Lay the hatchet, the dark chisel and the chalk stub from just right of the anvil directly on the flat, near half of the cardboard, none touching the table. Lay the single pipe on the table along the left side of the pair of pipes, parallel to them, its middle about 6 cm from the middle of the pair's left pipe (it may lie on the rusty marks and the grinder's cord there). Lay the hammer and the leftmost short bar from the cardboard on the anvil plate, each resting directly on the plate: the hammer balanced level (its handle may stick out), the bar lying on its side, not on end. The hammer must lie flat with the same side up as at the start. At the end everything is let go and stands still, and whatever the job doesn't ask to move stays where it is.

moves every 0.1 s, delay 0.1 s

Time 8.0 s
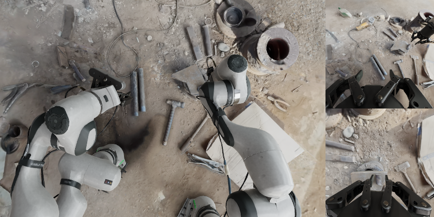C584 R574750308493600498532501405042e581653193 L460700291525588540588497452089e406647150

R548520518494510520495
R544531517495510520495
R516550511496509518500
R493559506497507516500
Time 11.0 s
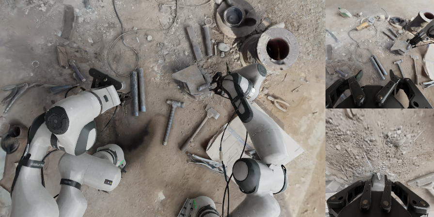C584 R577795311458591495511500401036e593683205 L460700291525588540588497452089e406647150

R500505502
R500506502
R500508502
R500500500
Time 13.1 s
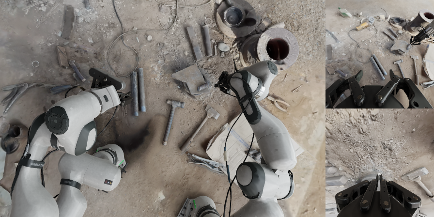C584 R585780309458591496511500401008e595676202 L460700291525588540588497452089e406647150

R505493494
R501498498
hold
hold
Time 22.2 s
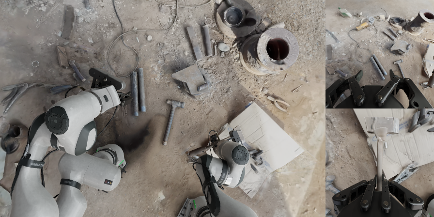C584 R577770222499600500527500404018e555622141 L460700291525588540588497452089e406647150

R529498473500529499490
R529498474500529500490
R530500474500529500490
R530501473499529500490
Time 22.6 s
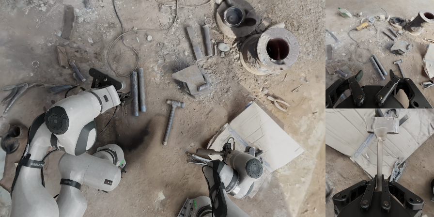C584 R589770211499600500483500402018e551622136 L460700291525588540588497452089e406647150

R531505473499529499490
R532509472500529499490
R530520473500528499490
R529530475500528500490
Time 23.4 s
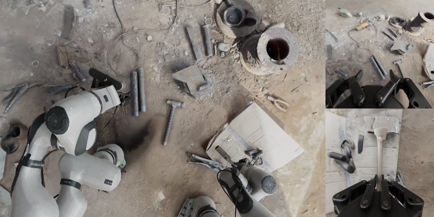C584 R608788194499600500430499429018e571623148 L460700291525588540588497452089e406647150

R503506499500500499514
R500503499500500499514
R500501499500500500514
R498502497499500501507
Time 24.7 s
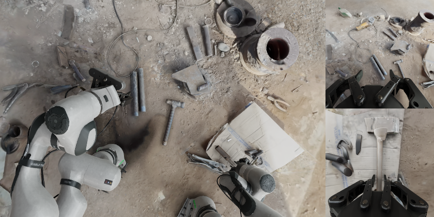C584 R609788194499600500430499429032e570624146 L459700291524588540588497453086e407647150

R502455497500497500500 L459521497494494503474
R504445494500494500500 L450525496493492504483
R517444485500491500500 L444529494491490505493
R526449479499489501500 L444531493490490505500
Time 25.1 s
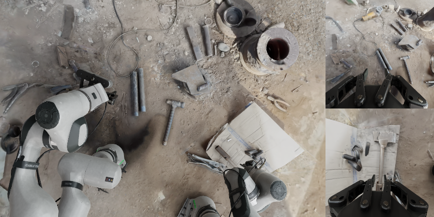C584 R614764190501600500438500422032e546623135 L436712289514594531594498466059e414645150

R537459472499488501540 L445532491488489504500
R542463469500488501540 L445533490488488504500
R545471465500487501540 L447533487488488504500
R546475465499487501540 L447533486487488503500
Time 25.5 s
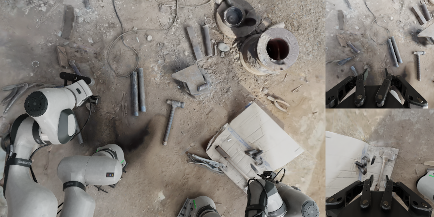C584 R632750177500600500454500411058e540624129 L413727283504599515599498484059e422637157

R548477465499487501537 L449535484487488502500
R548478466500487501527 L449535483487488502500
R545478467500489501518 L451537480487488501500
R542479470499491500509 L452537478487488501500
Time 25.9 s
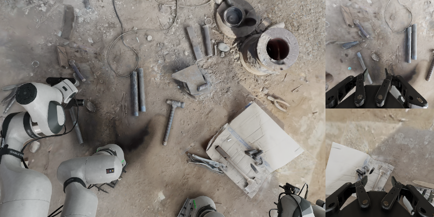C584 R649741164500600501469500405089e546623130 L395741275502600497600498501059e425629171

R530485480499494500500 L454538477488489500500
R521490485500496501500 L456538476489490500500
R508496493 L459537475491491499500
R503498497 L462535476492492499500
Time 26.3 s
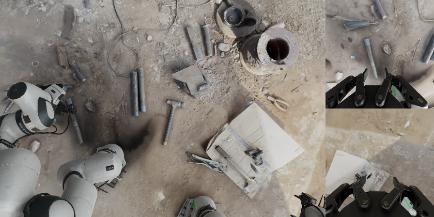C584 R659737157499600501475500403089e552622130 L375759263505598479598499519059e422622194

L473526482494494499500
L480518488496497500500
L492507496
L497502498
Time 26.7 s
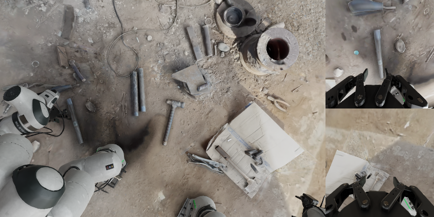C584 R659737157499600500475500403089e553622130 L368765258506597475597500523059e419621204

hold
hold
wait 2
L503512502500498500500
L506524505500496500500
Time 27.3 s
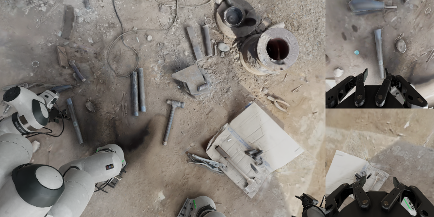C584 R659737157499600500475500403089e553622130 L369768258507597475597500525059e417621210

L509539505500494500500
L508542504500493500500
L506539498500496500500
L503534495
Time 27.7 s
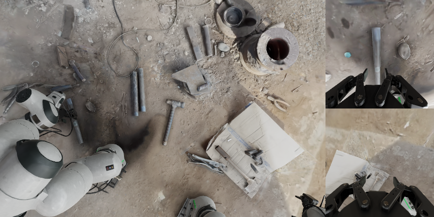C584 R659737157499600500475500403089e553622130 L372782258508596475595500532059e414623222

L502525496501500500460
L501519498501500500460
L501509499500500500460
L500503500500500500460
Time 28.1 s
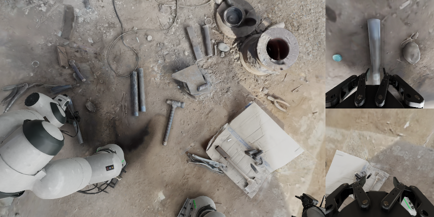C584 R659737157499600500475500403089e553622130 L372790257508597475595500531033e413626232

L500500501500500500462
L500500501500500500471
L500500501500500500472
L500500501500500500472
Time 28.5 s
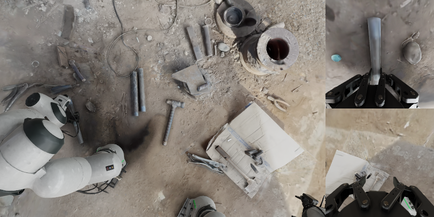C584 R659737157499600500475500403089e553622130 L372790257508597475595500531027e413625231

L500490501
L499480502
L500464504
L501456505
L503463508
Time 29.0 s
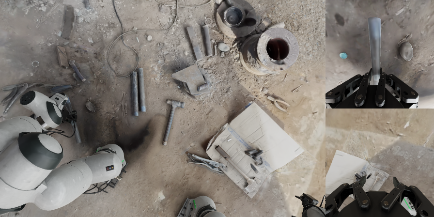C584 R659737157499600500475500403089e553622130 L373776259508597476595500531027e415622219

L502473509
L501490506
L500497502
hold
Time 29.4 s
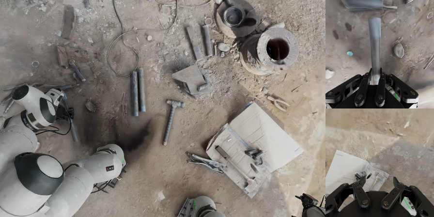C584 R659737157499600500475500403089e553622130 L373771261508597475595500531027e417621211

hold
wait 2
L511499506
L522498512500502500490
L542497521500504500490
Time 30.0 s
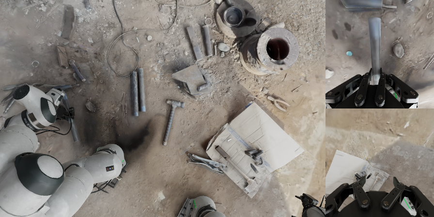C584 R659737157499600500475500403089e553622130 L377771263507597475595500530028e418621211

L551496525500504500490
L557496528501505500490
L558497529501506500490
L559499529500506499490
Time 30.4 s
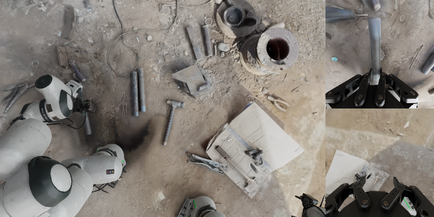C584 R659737157499600500475500403089e553622130 L399770275505597476598500521028e421620212

L559501529500506499490
L557504530500506500490
L557505530500506500490
L557511529500505500490
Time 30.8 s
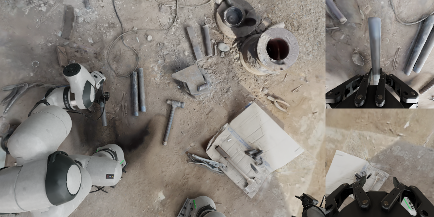C584 R659737157499600500475500403089e553622130 L424771287503597476599500511028e427621221

L555517529500505500490
L545529524500505500490
L537536520500504500490
L520534512
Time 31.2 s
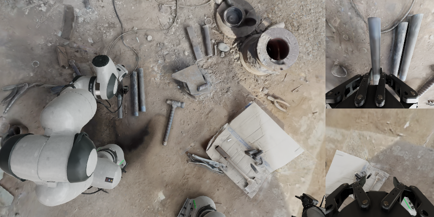C584 R659737157499600500475500403089e553622130 L445784297500597476600501503028e435626237

L511526507
L504516502
L503512501
L503507501500499499514
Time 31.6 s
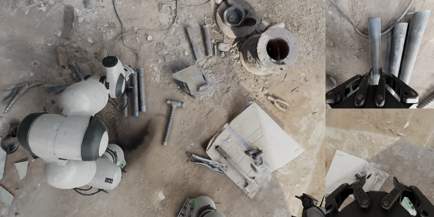C584 R659737157499600500475500403089e553622130 L447791298500597476600501503028e438630246

L501502501500499499512
L501500501500500499512
L501501498500500500506
L501501498
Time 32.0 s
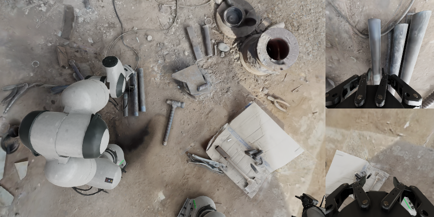C584 R659737157499600500475500403089e553622130 L447791299501597476600500503040e439631247

L501501498
hold
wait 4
L500489503
L499478506
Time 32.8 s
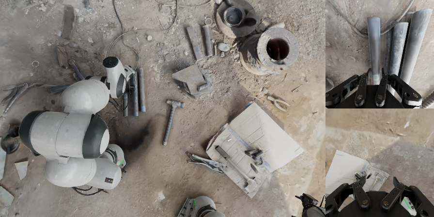C584 R659737157499600500475500403089e553622130 L447789299501597476600500504040e437629243

L492461512501497500500
L484454516502495501500
L467461521503492501500
L455471523503490501500
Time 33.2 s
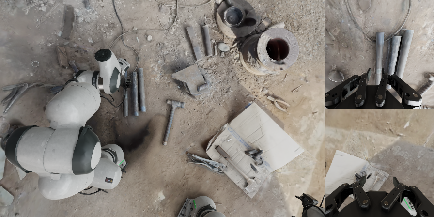C584 R659737157499600500475500403089e553622130 L438773307503598481599500514040e433626236

L445487525503489501516
L445494524504489501516
L445501523504488502513
L444505523505487502500
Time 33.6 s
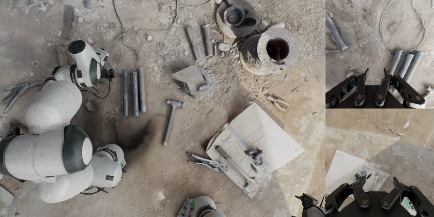C584 R659737157499600500475500403089e553622130 L418770316504599487595500530056e428626237

L445505524505488502500
L445504524504488502500
L445504524504488502500
L444504525504489502500
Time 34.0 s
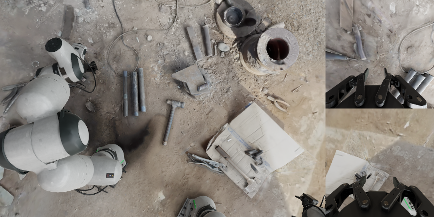C584 R659737157499600500475500403089e553622130 L391772327502600496587500550056e424630246

L448504522503491502500
L452503521502492501500
L466502516502495501500
L476502511501497500500
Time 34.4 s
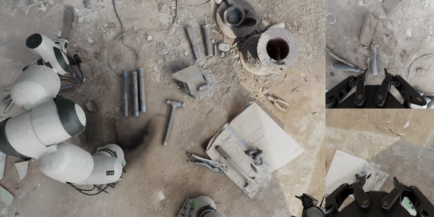C584 R659737157499600500475500403089e553622130 L374773335500600500581500558056e421634252

L490501504
L496500502
hold
hold
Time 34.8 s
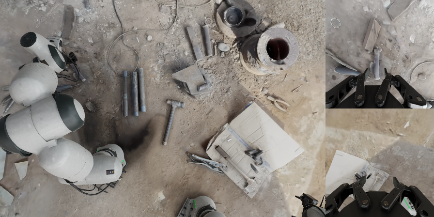C584 R659737157499600500475500403089e553622130 L372774336500600500580500559056e419636254

hold
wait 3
L500513497
L501526495
L501539495
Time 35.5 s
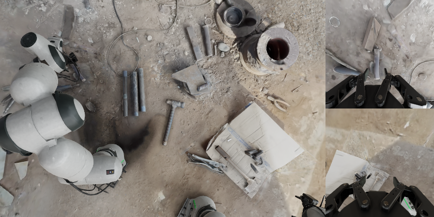C584 R659737157499600500475500403089e553622130 L372778334501600499580500560056e419638256

L501542498501499501500
L500531500501499501460
L499521501501500500460
L500507502500500500460
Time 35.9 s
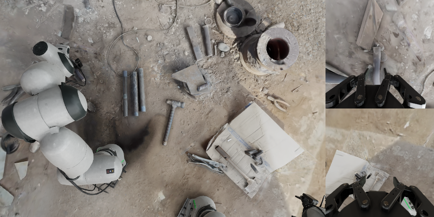C584 R659737157499600500475500403089e553622130 L372792333500600500580500560043e418643263

L499502501500500500460
L500500501500500500466
L500500500500500500472
L500500500500500500472
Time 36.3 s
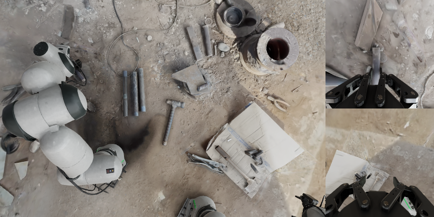C584 R659737157499600500475500403089e553622130 L372792334500600500580500560027e417643263

L500500500500500500473
L500490500
L500481500
L503464498
L507455496
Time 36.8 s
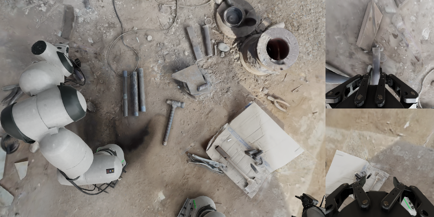C584 R659737157499600500475500403089e553622130 L372785334500600500580500560027e418640259

L510461494
L510473495
L505490496
L501497499
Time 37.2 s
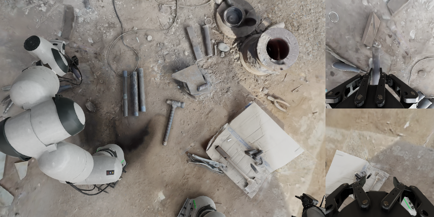C584 R659737157499600500475500403089e553622130 L376774332500600500580500560027e420634252

hold
L499498501
L500498502
L500498502
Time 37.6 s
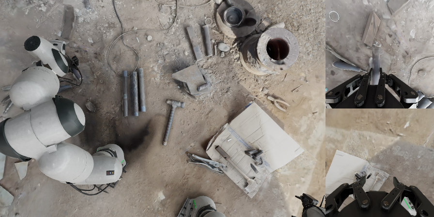C584 R659737157499600500475500403089e553622130 L375774332500600500580500560027e421633251

hold
hold
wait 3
L511498494
L522497489
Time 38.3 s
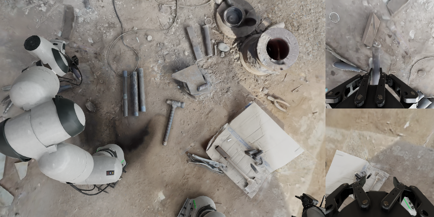C584 R659737157499600500475500403089e553622130 L378773331500600500580500560027e422631248

L540494480
L547493475500499500490
L553492471
L554492471501499501490
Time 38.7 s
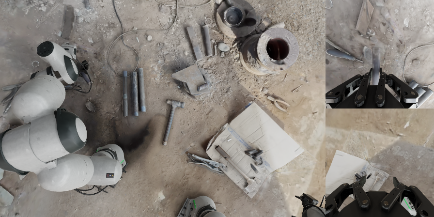C584 R659737157499600500475500403089e553622130 L399770320500600499579500561027e425626236

L555493471
L556495470500499500490
L555496471
L554496472500498500490
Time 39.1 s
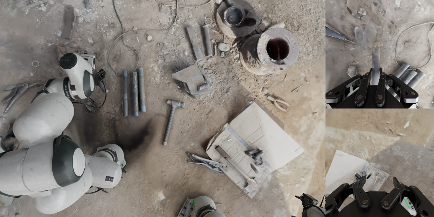C584 R659737157499600500475500403089e553622130 L419768309500600499579500561027e426622224

L556497472
L557497471
L556499472501499500490
L556500472
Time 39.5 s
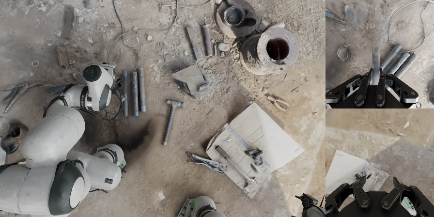C584 R659737157499600500475500403089e553622130 L444767297500600500578500563027e427620214

L556501472500498500490
L557502472
L558502473
L557502472500498500490
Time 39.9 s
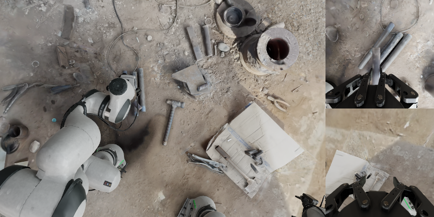C584 R659737157499600500475500403089e553622130 L470768283500600500577500564027e431620209

L557502472
L557503472
L558503473500498500490
L558503473
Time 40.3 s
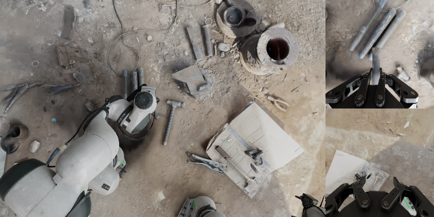C584 R659737157499600500475500403089e553622130 L494769270500600500575500566027e437620210

L559503472
L558503472500498499490
L558503473
L557503473
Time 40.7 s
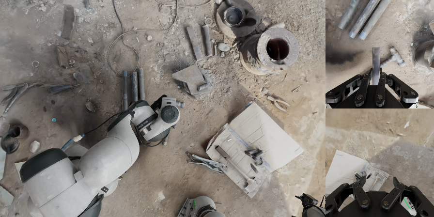C584 R659737157499600500475500403089e553622130 L515770259501600501574499567027e444622215

L558503473499499501490
L558503472
L558502473500498501490
L558502472
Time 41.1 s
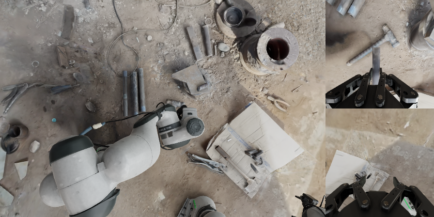C584 R659737157499600500475500403089e553622130 L539771247500600500573500568027e456626221

L557503472
L558503473499499500490
L558503473
L558503473500498501490
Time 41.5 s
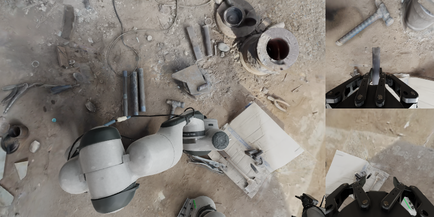C584 R659737157499600500475500403089e553622130 L563772235501600500572500569027e469634225

L558504472
L558505473
L557509473
L557512474500499500490
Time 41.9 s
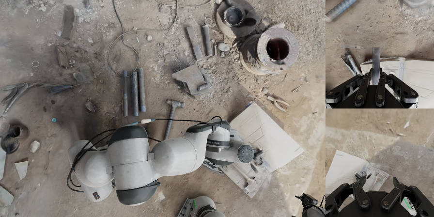C584 R659737157499600500475500403089e553622130 L590775221500600500571500570027e487648224

L554521475
L551528476500499501490
L535533485
L522533492
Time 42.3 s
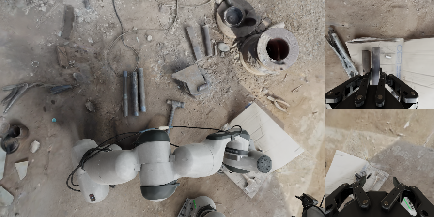C584 R659737157499600500475500403089e553622130 L606785212500600500571500571027e498661222

L508523499
L505515500
L503505498499500500514
L501502498499500500511
